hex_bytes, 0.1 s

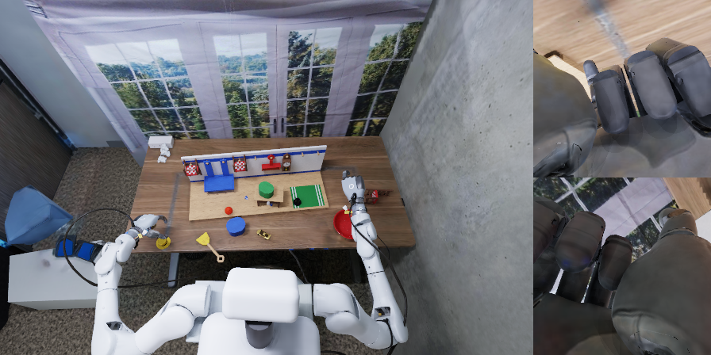R 388 1118 728, 38 58 72, 7 76 -65, 42, tips -59 -132 244, -56 -183 245, -21 -128 155, -1 -126 152, 16 -134 143. L -486 1282 546, 15 99 -1, -25 4 97, 64, tips -80 136 218, -80 212 216, -33 154 119, -11 157 116, 4 170 108. Camera 1381, 0 83 55, 100 0 0

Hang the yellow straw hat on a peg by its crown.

8008008008008008008A780080080080080080080080080080080080080080080086F7D682E7E87E47D352E800800800800800800800800800800800800800800800
